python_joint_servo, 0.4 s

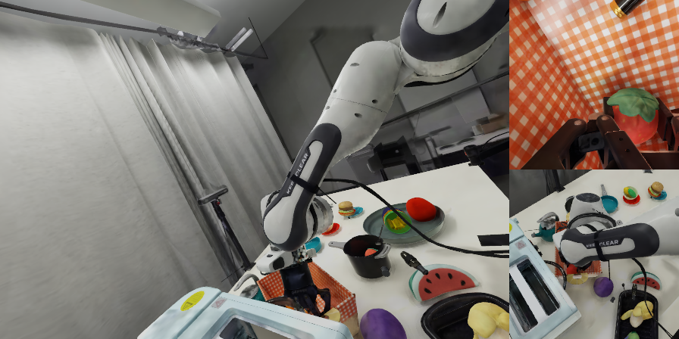R joints -10 46 19 -91 7 135 -120, 679 140 29, -5 32 -94, -88 -46 -12, 41. Camera 343 449 469, 66 -75 -6, -69 -58 -44
arm.servo_j([-0.169, 0.806, 0.336, -1.596, 0.128, 2.358, -2.089])
arm.gripper.move(0.041)

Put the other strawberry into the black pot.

arm.servo_j([-0.169, 0.801, 0.336, -1.602, 0.128, 2.359, -2.088])
arm.gripper.move(0.001)
